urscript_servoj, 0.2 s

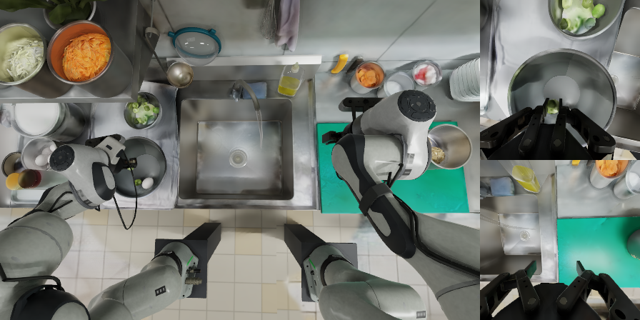R joints 3 -12 -2 -140 0 128 0, 456 -302 240, 0 1 -100, 0 -100 -1, 88. L joints 24 -3 1 -155 1 154 12, 384 490 113, 4 2 -100, 20 -98 -1, 26. Camera 299 0 1018, 12 5 -99, 1 -100 -5
servoj([0.0475, -0.2090, -0.0382, -2.4514, 0.0006, 2.2290, 0.0082]) # right
rq_move(0) # right
servoj([0.4177, -0.0468, 0.0111, -2.6975, 0.0171, 2.6864, 0.2103]) # left
rq_move(181) # left

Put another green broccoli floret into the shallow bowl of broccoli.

servoj([0.3514, -0.0331, -0.0075, -2.6635, -0.0557, 2.8571, 0.1634]) # left
rq_move(232) # left
